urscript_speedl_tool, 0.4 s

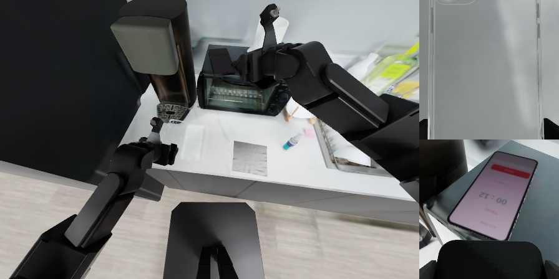R 108 234 402, -46 46 76, 86 0 51, 71. L -159 442 217, 17 81 56, 97 -3 -26, 75. Base. Camera 510, 0 87 50, 100 0 0

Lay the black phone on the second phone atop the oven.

speedl(in_tool([0.094, 0.019, 0.257, -0.53, -0.03, 0.33]), a=5) # right
rq_move(113) # right
speedl(in_tool([-0.061, -0.067, 0.064, 0.21, -0.26, -0.20]), a=5) # left
rq_move(103) # left
set_base([0.000, 0.000, 0.000])
